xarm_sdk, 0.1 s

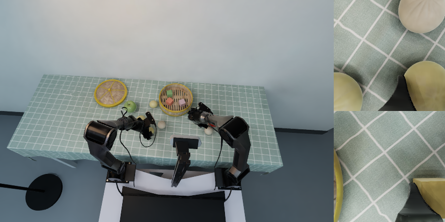R 321 -144 19, 30 -27 -92, -66 -75 1, 36. L 235 157 23, 20 -36 -91, -86 -52 1, 49. Camera -168 43 1024, 48 2 -88, 6 -100 1
right.set_servo_cartesian([321.0, -143.8, 18.5, 179.5, -23.7, -41.0])
right.set_gripper_position(312)
left.set_servo_cartesian([235.3, 157.5, 23.1, 179.2, -24.3, -58.6])
left.set_gripper_position(429)

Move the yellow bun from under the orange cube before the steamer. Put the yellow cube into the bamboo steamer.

right.set_servo_cartesian([326.2, -140.5, 44.6, 179.6, -23.8, -41.1])
right.set_gripper_position(235)
left.set_servo_cartesian([236.6, 153.5, 47.9, 179.4, -24.3, -58.7])
left.set_gripper_position(357)
